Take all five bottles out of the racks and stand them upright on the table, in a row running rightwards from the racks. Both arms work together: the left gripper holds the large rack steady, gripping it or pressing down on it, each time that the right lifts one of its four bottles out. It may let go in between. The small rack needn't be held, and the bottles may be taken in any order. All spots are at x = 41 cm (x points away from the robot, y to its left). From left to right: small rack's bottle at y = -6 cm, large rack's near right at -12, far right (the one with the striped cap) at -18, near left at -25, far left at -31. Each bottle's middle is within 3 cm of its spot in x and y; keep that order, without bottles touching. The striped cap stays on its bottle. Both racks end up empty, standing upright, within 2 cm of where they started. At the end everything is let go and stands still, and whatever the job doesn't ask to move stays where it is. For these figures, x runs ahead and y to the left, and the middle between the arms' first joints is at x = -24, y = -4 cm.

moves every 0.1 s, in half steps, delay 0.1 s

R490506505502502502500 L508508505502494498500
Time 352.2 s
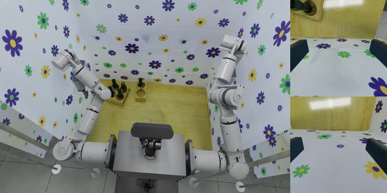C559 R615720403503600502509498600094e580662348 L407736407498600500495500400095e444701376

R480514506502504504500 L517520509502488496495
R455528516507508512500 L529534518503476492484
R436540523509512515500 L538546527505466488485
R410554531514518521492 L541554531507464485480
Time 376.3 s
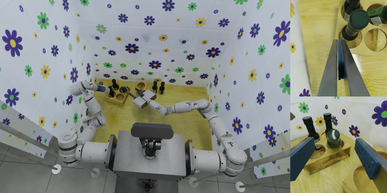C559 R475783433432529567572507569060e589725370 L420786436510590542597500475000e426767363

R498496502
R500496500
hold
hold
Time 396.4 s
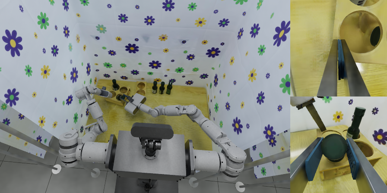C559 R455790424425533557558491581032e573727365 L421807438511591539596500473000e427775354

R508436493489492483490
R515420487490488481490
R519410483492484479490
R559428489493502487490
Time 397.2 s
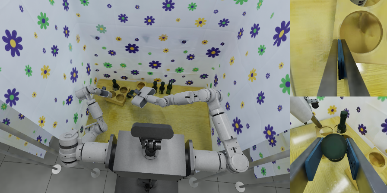C559 R480770422439553560568495574032e577680361 L421807438511591539596500473000e427775354

R636502524492550503490
R634504524490552503490 Le490504499
R630506524490552503490 Le490504499
R622512519488552501490 L500480494
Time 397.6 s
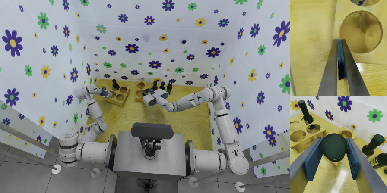C559 R509772426464557574590501543032e576671355 L421807438511591539596500473000e427775355

R616514517486552501490 L499458492502498500500
R607516514484552503490e491486487 L504432504504502500514
R603518512484552503490e498494494 L511416515504506500509
R599520510482552501490 L527420542506516498524
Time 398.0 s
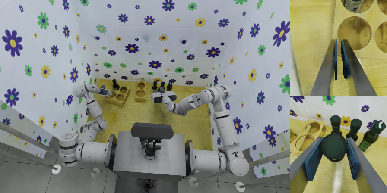C559 R533776430493565575600504506032e573667352 L423795438512591540596500471011e426770360

R597520511482552501490 L539430563506524498518
R595520511482552503490e520516521 L541436569504524498529e508430554
R597522511482552503490e545528543 L539438567506524498519e508426550
R604528526482552503490 L530454550504518498518
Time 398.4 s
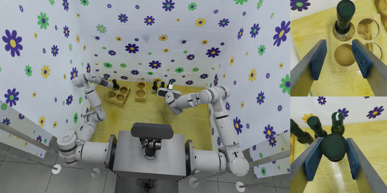C559 R554779433519574564595503468032e575670354 L430782451520589540589500455047e426758370

R604530542482550503490 L523466534502512500509
R578532574488528503490e552578556 L509482517502506500500
R550532602496508502490e548592552 L502494506
R528540574
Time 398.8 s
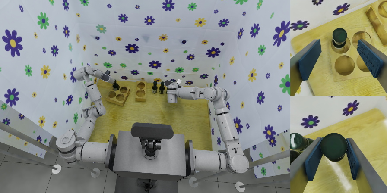C559 R570784450531579553586501449032e583682364 L434777456523589540586500450055e427751374

R513548535
R501538512
R498522502
R498508500
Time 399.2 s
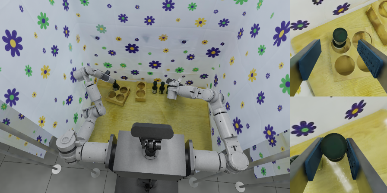C559 R572792454531579552585501448032e585692368 L433777456523589540586500450055e427751374

Re510506503
Re510506503
hold
hold
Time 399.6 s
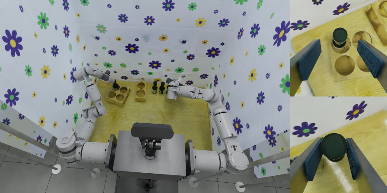C559 R572792454531579553586501448032e586693368 L433777456523589540586500450055e427752374

hold
R500504498 L507520510
R500506498 L514538519
R500504500498500500514 L518552523
R498500500500500500514 L518554525
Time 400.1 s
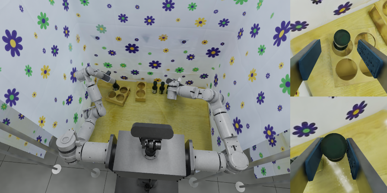C559 R572792454531579553586501449035e586693368 L435784459522589541587501450055e427753373

R498502500500500500509 L516546521
Re512508505 L511538517
R495482492e514492501 L505520508500500500462
R491464483 L502504502500500500462
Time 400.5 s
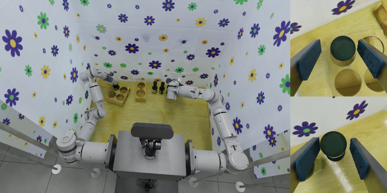C559 R571793452531580552586500448044e587692368 L437792462523589540586501450046e427755372

R486438477 L500500500500500500472
R482422471 L500500500500500500486
R484434477 L500500500500500500487
R487452483e513474493 L500500500500500500487
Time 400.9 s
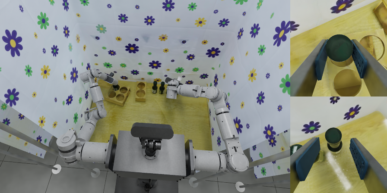C559 R568778448531579552586501449044e588684366 L437792462523589540586501450032e427755372

R493474492e514494501 L500476494500500500487
R498492500 L501452488
L501434492
L502430498
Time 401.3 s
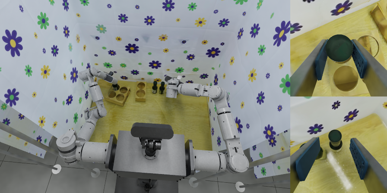C559 R567775447531579552586501448044e589681365 L438784460523589539586500450032e428752373

L507438487
L512446475
L524474448
L534494427
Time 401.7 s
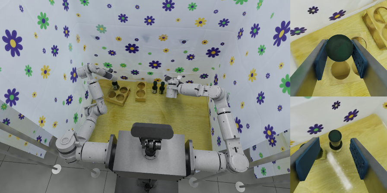C559 R567775447531579553586501449044e590682365 L440773455523588541587501450032e431750373

Re510510505 L540506419
Re513510507 L540504421
L531504435
L524504450
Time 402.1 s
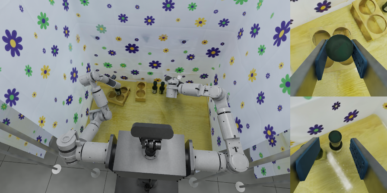C559 R567775447531579553586501448044e591682366 L448774439523589540586500449032e437756367

L512502475
L504500494
hold
hold
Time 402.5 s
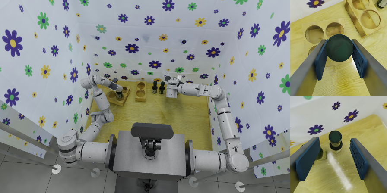C559 R567775447531579553586501448044e591683366 L450775436523589540586500450032e439758365

hold
hold
R482494495506494500500 L506510494505500508490
R461488491510486497500 L513520485509500513490
R453486488512482495500 L517528483511500515490
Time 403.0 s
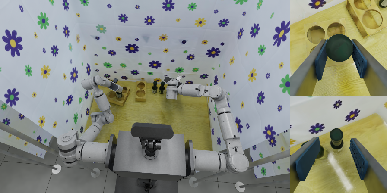C559 R564775445529578556588502452044e590682366 L451776434519588543586506450032e440761362

R451482490514482495500 L517528487513500517490e497546464
R449482488514482495500 L519530486516500521490e489550463
R449482488514482497500e492496497 L517534487516502523490
R447480488516480495500e494500498 L517538487518500525490
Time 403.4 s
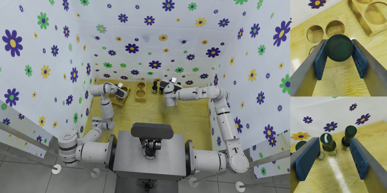C559 R553771443523570567593504464044e586679363 L455782432506585552584524451032e441771353

R445480488516480495500 L515542487520500529490
R445482486516480495500 L513540489518500529490e488548445
R445480486516480495500 L509538491518500525490e484540451
R445482486514478495500e490508501 L506530496516502523490
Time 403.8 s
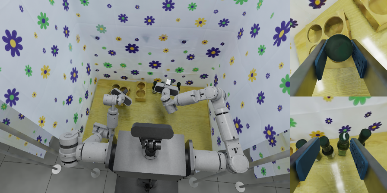C559 R541767440515561578598504478044e583678363 L458790430490576564578546457032e440780342

R443484484514478497500e494514504 L506530494514500521490
R443486486514480497500 L502514498509500511518
R443486486516480497500 L500506498502502502518
R436492481514476499500 L500500500500500500511
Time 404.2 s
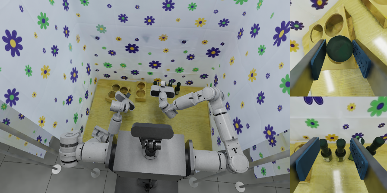C559 R529763437504552586600503494044e580680362 L458793429484570569573556460049e439784337

R432500477514472497500e497528510 Le512498493
R428506476514470499500e501540516 L508480493
R424512474512468501500 L515460489
R418520472510464501500 L503444492493494487495
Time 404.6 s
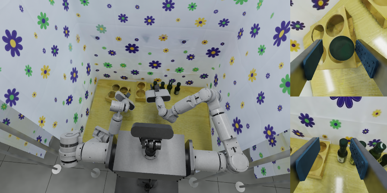C559 R515763433485542589599502515044e578686364 L459790428484571569573556460049e441781339

R413528469510462501500 L488438497484488475495
R409536465510458503506e510562519 L449460510479482467483
R407542463508456503506e518572523 L415482521479480464485
R407548463508454503506 L396496524477480464478e449468570
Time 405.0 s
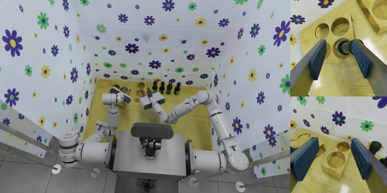C559 R495770425458536583589502545050e578696367 L449782429493582557587532464034e442773350

R399548460508452503500 L394498526477480464483e441464571
R403546459508454503500 L394510526481482467483
R409542461508458503500 L400522524484486473488
R436532471506470502500e510560505 L423524516489490483487
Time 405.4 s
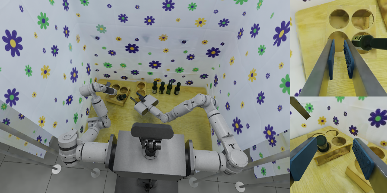C559 R475780418431529567570500572053e580708369 L427784434508589544596506472009e432768361

R461522483504480502500e514548505 L447518512493494488492
R481512491500490502500 L476512506496498494500
R496504498 L492506501
hold
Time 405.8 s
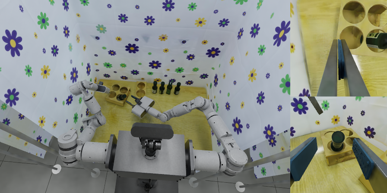C559 R470783415425528560563499578053e581715369 L420786436511590541597500475000e425767363

hold
hold
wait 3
R483514515500494500500 L500516502
R466528533500488500500 L502532504498502502500
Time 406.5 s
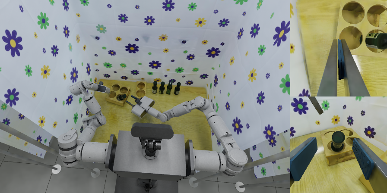C559 R468784416424528559561499579053e580718369 L420787436511590542597500475000e426768362

R457536541500488500500 L504550504498506502500
R451538542500486500500 L504558506498506500500
R454530532502490498500 L504558504496504500500
R462522523 L502554504496504500500
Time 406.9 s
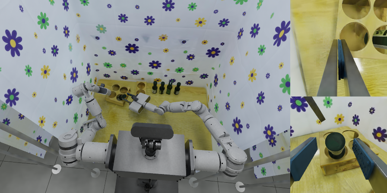C559 R460791426420528553555499584053e577727367 L421798437511591540596501472000e426772359

R477508510e485528489 L502542504
R492502501e504518498 L502530502
L500524500
L500522500
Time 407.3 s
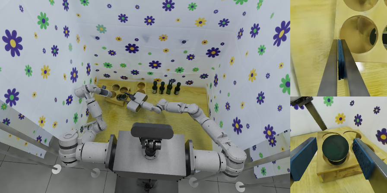C559 R456791427420528553554498584053e575731365 L421805438511592539596500470000e426774356

L500516500
L500510500
R500500500500500500464 L500506496
R500500500500500500464e510512501 L498504494
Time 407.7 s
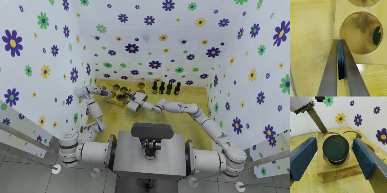C559 R456791427420528553554498584043e575732365 L421807438512591539596501470000e426775355

R500500500500500500474e510512501 L498502496
R502502500498502502486
R500500500500500500486
R500500500500500500486
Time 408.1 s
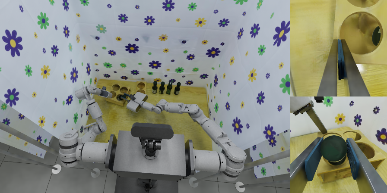C559 R456791427420527553555499584032e576733365 L421807438512591540595500470000e426776354

hold
hold
hold
hold
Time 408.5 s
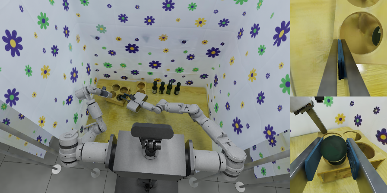C559 R456791427420527553555499584032e576731366 L421807438512591540595500470000e426776354

R502480500496500494490
R502462498493500488490
R506444498491500485490
R510434497489500483490
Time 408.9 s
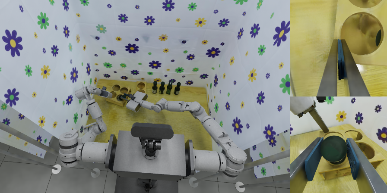C559 R457787425422537550554499584032e576720367 L422807438512591539595500470000e426776354

R512414499486500481490
R512400497488502481490
R558428501493518488490
R607466508495532492490
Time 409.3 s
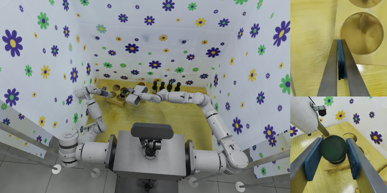C559 R462769424429550550558501581032e573693363 L422807438512591539595500470000e426776354

R631490514498538494490
R633494514500540498490
R635500512500542498490
R631500512500542496490
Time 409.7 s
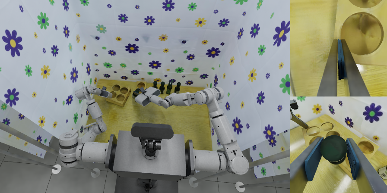C559 R491771426449554567580501560032e568673353 L422807438512591539595500470000e426776354

R631504512496544498490
R633506512494546500490e492472475
R627508512492550501490e497480482
R623512511488552501490
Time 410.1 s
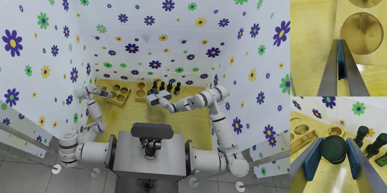C559 R518773428474558577595503530032e564666346 L422807438512591539595500470000e426776354

R615514509486552503490
R607516510486552503490e506496502
R603518508486554503490e511502509
R605518506484554505490
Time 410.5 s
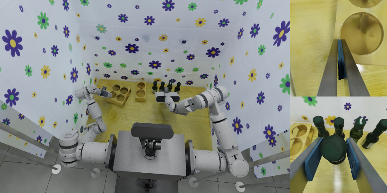C559 R542775431504565576600504492032e564664344 L422807438512591539595500470000e426776354

R603518504484554505490
R601516506486552503490
R603518504486552505490e567524559
R605518504486554505490e592534575
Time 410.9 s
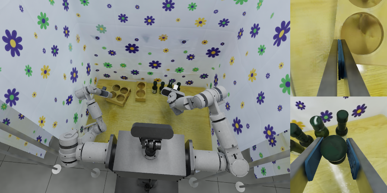C559 R563778432528573563589504455032e568668349 L422807438512591539595500470000e426776354

R614524523484552503490
R613528539484548503490
R582530572492530503490
R552532598496510502490e544598553
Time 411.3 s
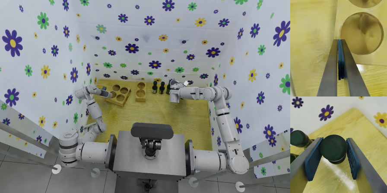C559 R585782442544578544571501429032e582679362 L422807438512591539595500470000e426776354

R526542572e531584538
R519550535
R503538510
R500520502
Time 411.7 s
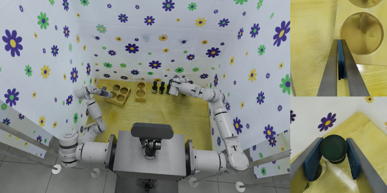C559 R589792452543579543570500429032e586693368 L422807438512591539595500470000e426776354

R498508500
hold
hold
hold
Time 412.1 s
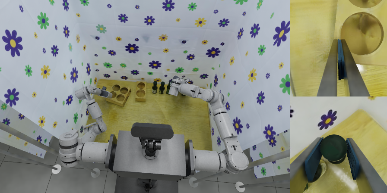C559 R589792452543579543570501429032e586694368 L422807438512591539595500470000e426776354

hold
R500502500
R500506500
R500504500500498500514
R500502500500498500514
R500500500500500500509
hold
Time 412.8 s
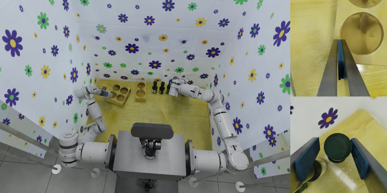C559 R588793453543579544571500430045e586694368 L422807438512591539595500470000e426776354

hold
hold
R493484492 L498482496
R487466487 L498462494500498500500
R480438479 L497440488502496500514
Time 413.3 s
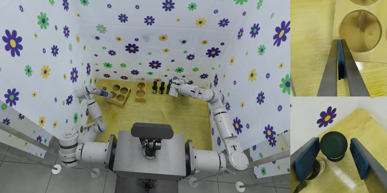C559 R588790451543579543571500429045e586691367 L422804437513592538595499470000e426774356

R472418474 L495426486504494500510
R468412472502500500512e511442483 L497442486502496500524
R470414472500500500512e515448485 L499462486500498500517
R478432480500500500514 L499472486500500500528
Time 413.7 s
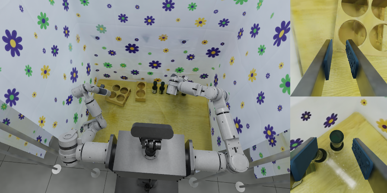C559 R581773445543579543571500430057e586681364 L421792433512591540596500472029e426771360

R485452485500500500509 L497474486500500500519
R491476493 L497486492500500500510
R498494498
hold
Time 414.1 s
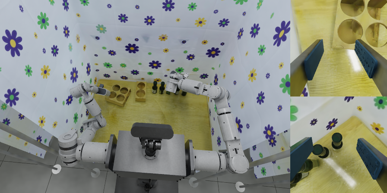C559 R579766444543579544571500429065e586676362 L421789432512591540596500473047e426770361

hold
hold
hold
hold
